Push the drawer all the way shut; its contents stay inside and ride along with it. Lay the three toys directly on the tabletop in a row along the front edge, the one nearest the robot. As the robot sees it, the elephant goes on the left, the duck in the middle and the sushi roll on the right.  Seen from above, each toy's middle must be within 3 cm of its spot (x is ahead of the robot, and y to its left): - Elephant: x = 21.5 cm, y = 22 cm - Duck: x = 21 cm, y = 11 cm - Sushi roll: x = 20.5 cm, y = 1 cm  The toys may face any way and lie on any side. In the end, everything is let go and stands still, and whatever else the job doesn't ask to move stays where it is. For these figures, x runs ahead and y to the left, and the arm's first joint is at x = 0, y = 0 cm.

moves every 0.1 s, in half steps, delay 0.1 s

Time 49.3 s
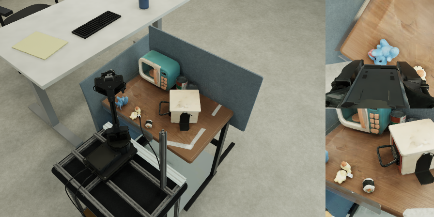C547 R439736495503597524401501510049

R502496498
R502496498
R502494498
R504494498
R502496498
R502496498
R504494499
done
